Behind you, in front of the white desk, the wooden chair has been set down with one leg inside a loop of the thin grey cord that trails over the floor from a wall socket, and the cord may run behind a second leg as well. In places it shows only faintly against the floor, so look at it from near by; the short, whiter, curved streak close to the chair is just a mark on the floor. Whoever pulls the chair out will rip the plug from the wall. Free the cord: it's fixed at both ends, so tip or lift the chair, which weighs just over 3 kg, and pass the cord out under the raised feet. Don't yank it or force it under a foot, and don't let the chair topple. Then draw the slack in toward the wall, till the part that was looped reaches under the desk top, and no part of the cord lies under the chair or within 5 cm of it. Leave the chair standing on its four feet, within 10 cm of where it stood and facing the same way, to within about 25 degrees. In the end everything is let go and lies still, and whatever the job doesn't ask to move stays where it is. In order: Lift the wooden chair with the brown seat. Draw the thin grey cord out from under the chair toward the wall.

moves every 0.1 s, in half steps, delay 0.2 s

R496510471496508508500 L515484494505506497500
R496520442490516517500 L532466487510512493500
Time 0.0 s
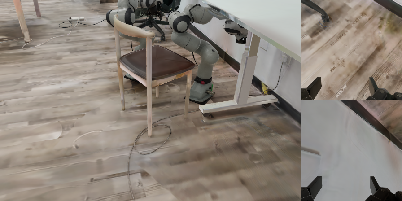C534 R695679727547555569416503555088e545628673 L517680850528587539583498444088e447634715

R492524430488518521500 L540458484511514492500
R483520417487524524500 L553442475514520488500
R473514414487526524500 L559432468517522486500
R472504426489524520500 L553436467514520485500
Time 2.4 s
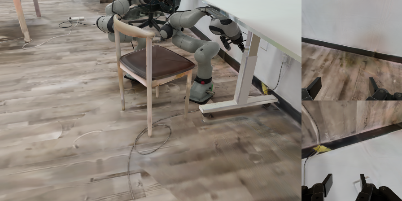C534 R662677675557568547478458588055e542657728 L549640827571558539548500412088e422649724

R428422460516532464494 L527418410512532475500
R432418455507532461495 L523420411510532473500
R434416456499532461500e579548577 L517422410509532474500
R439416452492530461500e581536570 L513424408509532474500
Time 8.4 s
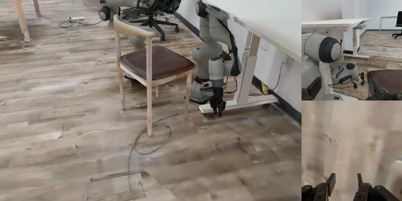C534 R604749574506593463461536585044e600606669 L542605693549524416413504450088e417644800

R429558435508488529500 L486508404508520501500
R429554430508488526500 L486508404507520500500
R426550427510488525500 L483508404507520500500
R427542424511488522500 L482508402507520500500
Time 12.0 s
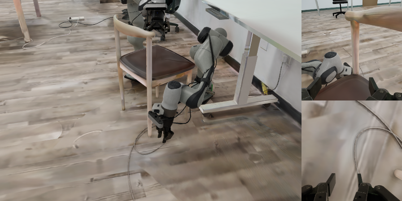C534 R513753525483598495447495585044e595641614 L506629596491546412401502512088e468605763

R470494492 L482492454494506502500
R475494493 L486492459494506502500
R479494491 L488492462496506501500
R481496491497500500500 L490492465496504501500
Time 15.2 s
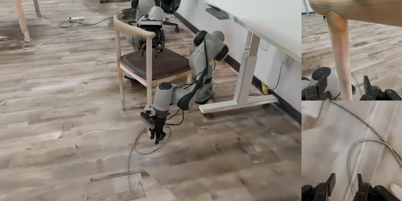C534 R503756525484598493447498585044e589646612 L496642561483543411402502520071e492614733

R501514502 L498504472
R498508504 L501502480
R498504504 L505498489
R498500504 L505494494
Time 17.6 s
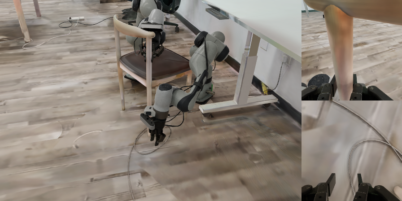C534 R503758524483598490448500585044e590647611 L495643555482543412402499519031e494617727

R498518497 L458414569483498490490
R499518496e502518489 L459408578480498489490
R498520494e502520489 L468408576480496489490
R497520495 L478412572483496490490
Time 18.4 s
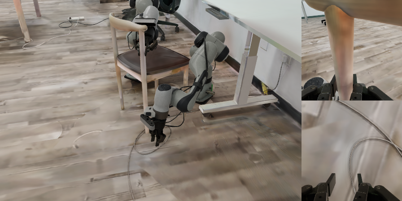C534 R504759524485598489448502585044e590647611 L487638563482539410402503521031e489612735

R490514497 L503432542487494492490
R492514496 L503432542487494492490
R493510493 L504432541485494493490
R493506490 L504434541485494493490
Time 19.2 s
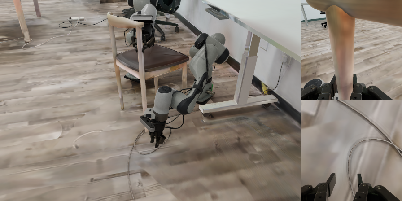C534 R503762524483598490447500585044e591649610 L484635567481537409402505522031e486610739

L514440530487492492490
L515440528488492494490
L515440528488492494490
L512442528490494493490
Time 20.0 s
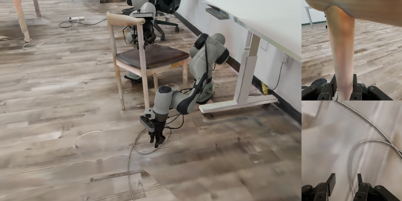C534 R503762524483598490447500585044e591650610 L486631572486535407402508518031e483608743

L497476490
L500480486
L500482486
L500482486
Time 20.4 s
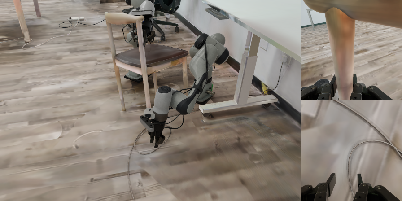C534 R502762524483598490447500585044e590650610 L485630573487535407402509517031e481608745

L500484486
L501490487
L499496488
L499502488
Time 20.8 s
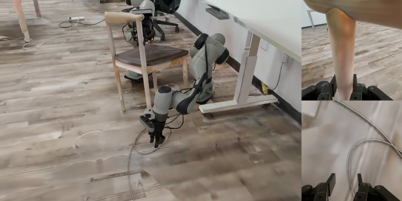C534 R503762524483598490448500585044e590650610 L485627572487533407402510517031e482608745

L499504488
L499504488
L500504490
L500504493
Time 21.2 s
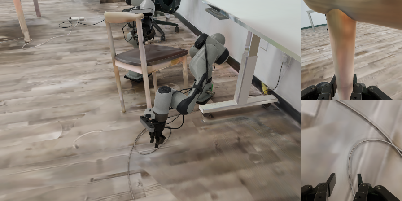C534 R503762524484598490448500585044e591650610 L485627572486533407402510518031e482608745

L497502495
L496500498
L493500500
L494498502
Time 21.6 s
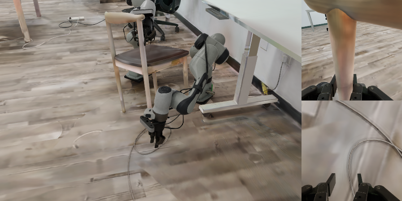C534 R503762524484598490448500585044e590650610 L486628571486533407402509518031e483608743

L497498502
hold
hold
hold
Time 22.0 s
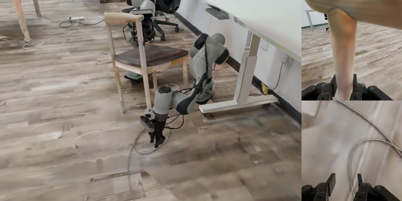C534 R503762524484598490448500585044e590650609 L485628571485534407402509519031e483608743

L504498502
R496514498498502504500
R491532494494504509500
R485552493493506515500
R481570494491508519500
R479576498492508520500
R479574498494508519500
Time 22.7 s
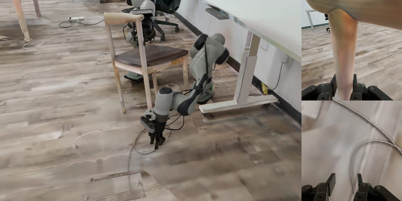C534 R502764522481597487449501586044e590651609 L486627571486533407402509518031e483608743

R484554502496506515500
R487540499498504511500
R489528498499502508500
R489522495499500506500
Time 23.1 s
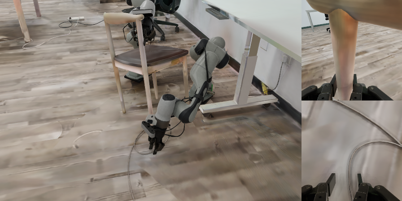C534 R500774522474595485452501588044e591656607 L486627571486533407402509518031e483608743

R489520495
R491518494
R491518494
R489518495499500506460
R489518495499500506460
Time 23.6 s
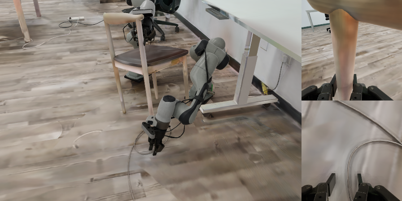C534 R500775522473595485452500588044e591658606 L486627571486533407402509518031e483608743

R490516497499500506460e506522491
R500500500500500500500
R500500500500500500515
R501500502500500500522
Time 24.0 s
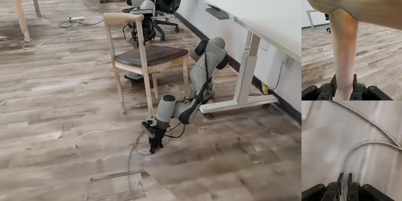C534 R500774521473595484452501588008e591657606 L486627571486533407402509518031e483608743

R501500502501498502522
R501500502501498502509
Re500500500
hold
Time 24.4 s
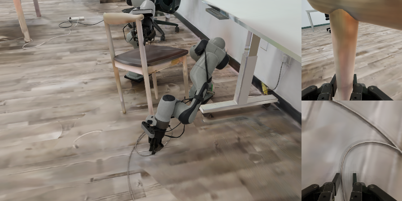C534 R500774521473595484453502588027e591657606 L486627571486533407402509518031e483608743

R501500502501498502473
R501500502501498502473
R500500503501498502476
R500500503501498502491
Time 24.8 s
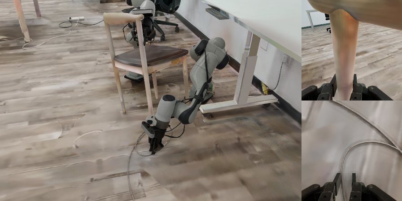C534 R500774521473595484453502588017e591657606 L486627571486533407402509518031e483608743

hold
hold
hold
hold
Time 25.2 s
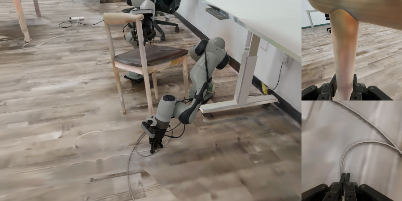C534 R500774521473595484452502588004e591657606 L486627571486533407402509518031e483608743

hold
hold
hold
R500496503
R500490503
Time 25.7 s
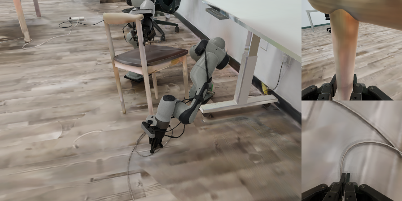C534 R500774521473595484452501588004e591657606 L485627571486533407402509518031e483608743

R501482502
R501476502
R502478503
R502484506
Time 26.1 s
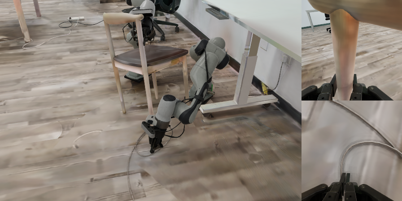C534 R500773521473595484451501587004e591657606 L485627571486533407402509518031e483608743

R502490506
R500494507
R502496506
R502496506
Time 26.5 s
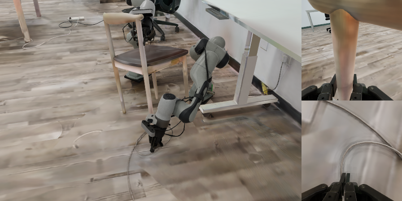C534 R500771521473595483451502587004e591656607 L485627571486533407402509518031e483608743

R502496506
R501496504
hold
hold
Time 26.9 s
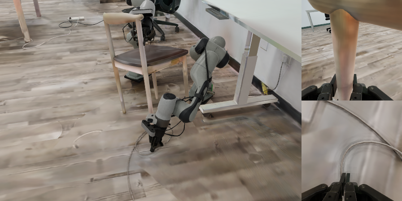C534 R500771521473595484451501587004e592655607 L485627571486533407402509518031e483608743

hold
hold
hold
R511500487504496502496
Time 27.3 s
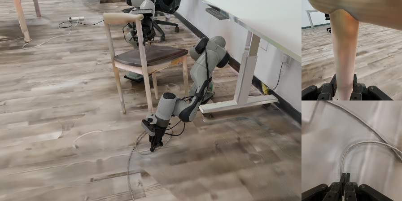C534 R500771522473595484452501588004e592655607 L485627571486533407402509518031e483608743

R521500478509490506496
R537498462510486507496
R546498448509484509496
R556500434507482507497
R558504427506482505496
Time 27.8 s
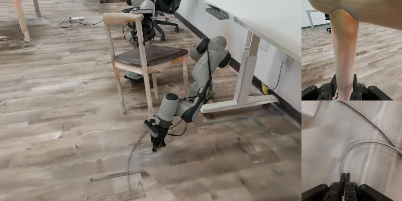C534 R504770520472595487448497585004e594655607 L485627571486533407402509518031e483608743

R558508422504482502497
R557510421503482500497
R539514433501486502497
R541516434500488500497
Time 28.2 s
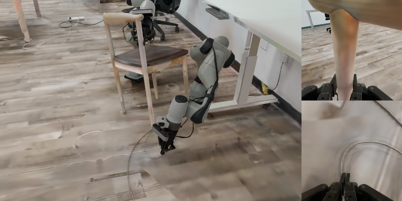C534 R516769512473596487440494580004e599655606 L485627571486533407402509518031e483608743

R549516431498488497497
R549516434498488494497
R558516430497488492497
R562514429496488491497
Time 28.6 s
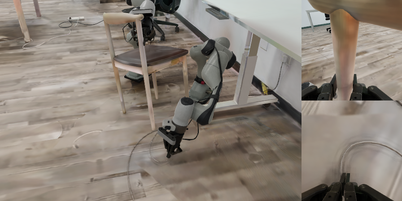C534 R524769506476596487435494576004e601657605 L485627571486533407402509518031e483608743

R562516432496488491497
R566516431495488489497
R571516430495488489497
R569516432494488487497
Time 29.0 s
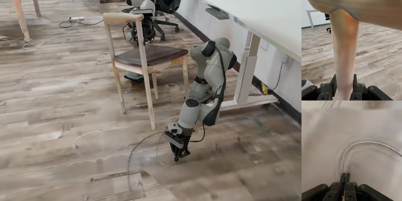C534 R535768499481597485431498573004e602658605 L486627571486533407402509518031e483608743

R574516431492488486497
R578516430493488483497
R578516430492488481497
R581514431491490480497
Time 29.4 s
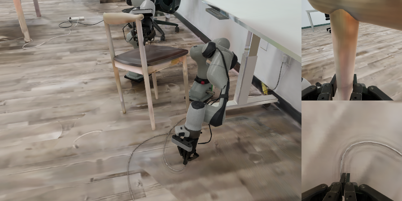C534 R546768493487598483427502569004e603659605 L486627571486533407402509518031e483608743

R581514431489490478497
R582514432490490475497
R586514434489490474497
R589512435489490474497
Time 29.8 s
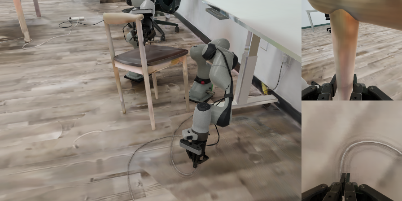C534 R559768487495598482425508565004e603661604 L486627571486533407402509518031e483608743

R588510438489490474497
R592510440488488472497
R593508441489488471497
R592508443488488469497
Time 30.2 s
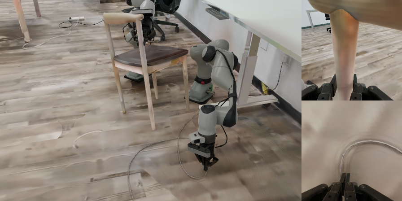C534 R575769482506598480423517562004e603663603 L486627571486533407402509518031e483608743

R591506445488490469497
R592506447487490468500
R589504449488490469500
R590502451489492466500
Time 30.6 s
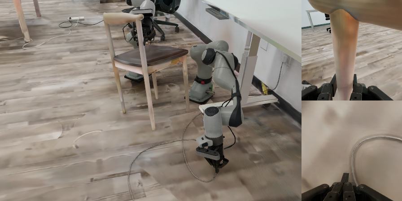C534 R590769478518596479423527558000e603666603 L486627571486533407402509518031e483608743

R500500500500500500500
R500500500500500500500
R487500502
R499498498
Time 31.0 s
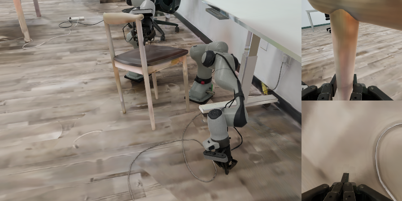C534 R598769477524595480424532556000e604667602 L486627571486533407402509518031e483608743

R498496497
R495496496
R493496497
R493496497
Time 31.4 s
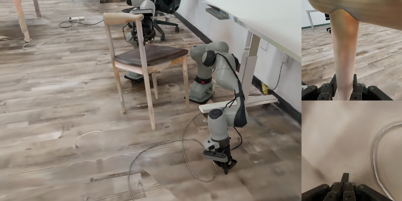C534 R598769477524595480423531556000e604667602 L486627571486533407402509518031e483608743

R496498498
hold
hold
hold
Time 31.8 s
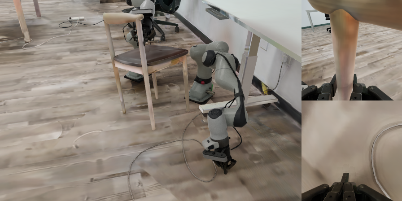C534 R597769477523595480423530557000e604667602 L486627571486533407402509518031e483608743

R503500498
R505500497
R503500498
R503500498
